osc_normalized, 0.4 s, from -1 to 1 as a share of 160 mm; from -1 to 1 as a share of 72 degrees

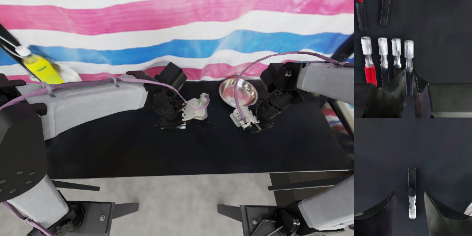R 297 -258 23, -19 36 -91, 90 43 -1, 39. L 297 17 25, 0 -45 -89, -100 -1 1, 10. Camera 57 -2 551, 46 2 -89, 2 -100 -1

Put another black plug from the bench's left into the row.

[0.000, 0.000, 0.000, 0.000, 0.000, 0.000, 0.12, -0.003, 0.000, 0.000, 0.000, 0.000, 0.000, 1.00]
